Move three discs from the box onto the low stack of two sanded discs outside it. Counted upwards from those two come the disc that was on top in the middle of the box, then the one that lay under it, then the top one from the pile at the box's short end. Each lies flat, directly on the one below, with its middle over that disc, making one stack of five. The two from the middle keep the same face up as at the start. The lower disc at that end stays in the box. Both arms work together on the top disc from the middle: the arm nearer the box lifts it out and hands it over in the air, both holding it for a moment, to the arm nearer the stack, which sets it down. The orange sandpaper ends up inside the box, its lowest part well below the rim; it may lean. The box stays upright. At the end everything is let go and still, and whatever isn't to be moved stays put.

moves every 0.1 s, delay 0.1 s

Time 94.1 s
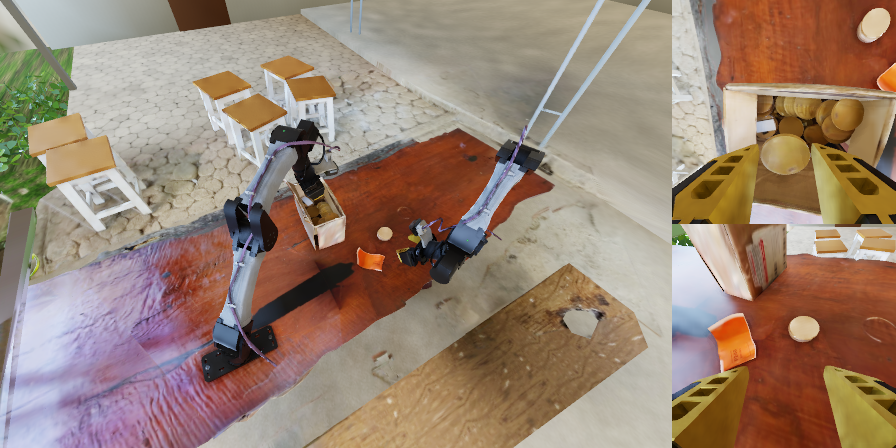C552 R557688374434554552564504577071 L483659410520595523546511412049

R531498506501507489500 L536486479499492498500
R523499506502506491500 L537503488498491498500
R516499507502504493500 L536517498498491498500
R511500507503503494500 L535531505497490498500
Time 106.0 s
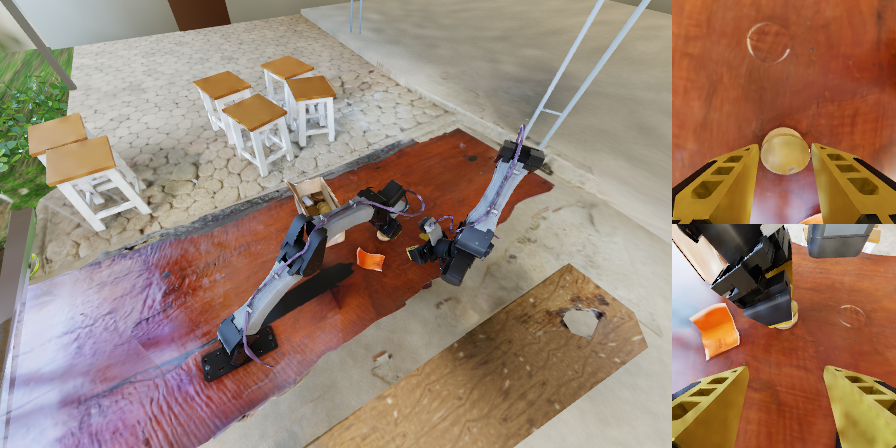C552 R565687375442559556569500573071 L548695397536588530566499425049

L495507498
L495507499
L495507499
L495507498
L495507499
L495507499
L495507499
L495507499
L495507499
L495506499
L496505499
L497505498
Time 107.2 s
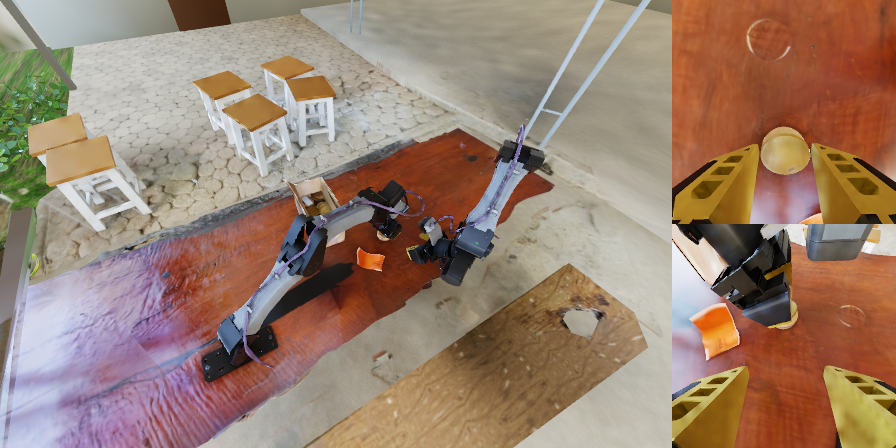C552 R565687375442559556569500573071 L548696397535589530567499425049

L497505498
L497505499
L497505499
L497505499
L499503499500500500514
L500500500500500500511
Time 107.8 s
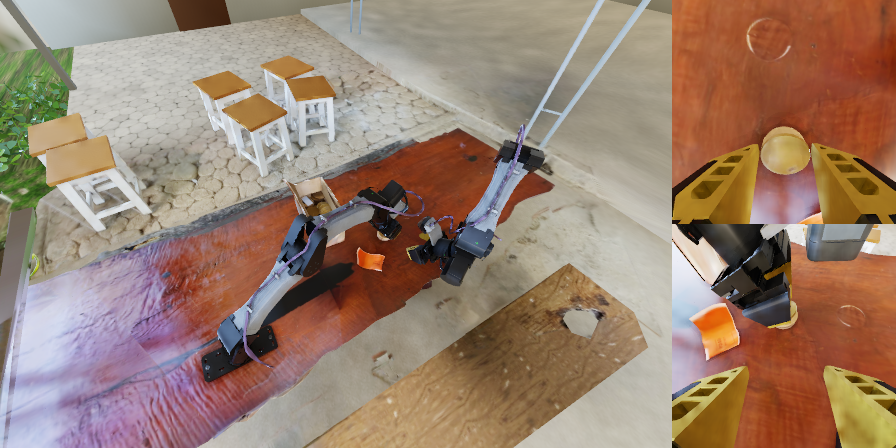C552 R565687375442559556569500573071 L548696397535589530567499425052

L501500500500500500506
hold
hold
hold
